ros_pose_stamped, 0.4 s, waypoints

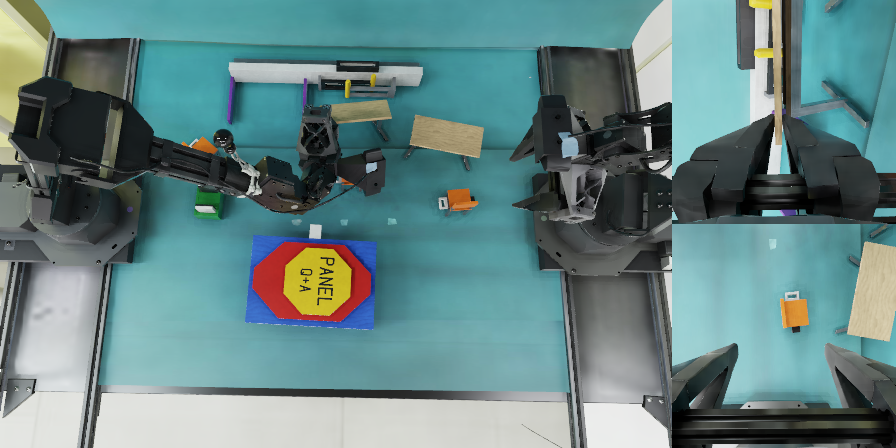R 15 -268 221, 1 48 -88, 100 -1 0, 66. L 166 19 88, 84 -17 -51, -52 -7 -85, 5. Camera -205 1 869, 22 0 -97, 2 -100 0
right_pose: {position: {x: 0.0145, y: -0.2677, z: 0.2210}, orientation: {x: -0.690, y: -0.681, z: -0.175, w: 0.172}}
right_gripper: {position: 0.0662}
left_pose: {position: {x: 0.1660, y: 0.0188, z: 0.0884}, orientation: {x: -0.604, y: 0.623, z: -0.409, w: 0.281}}
left_gripper: {position: 0.0048}

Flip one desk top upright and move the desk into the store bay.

right_pose: {position: {x: 0.0145, y: -0.2677, z: 0.2210}, orientation: {x: -0.690, y: -0.681, z: -0.176, w: 0.173}}
right_gripper: {position: 0.0664}
left_pose: {position: {x: 0.1728, y: 0.0206, z: 0.0826}, orientation: {x: -0.649, y: 0.649, z: -0.342, w: 0.200}}
left_gripper: {position: 0.0000}
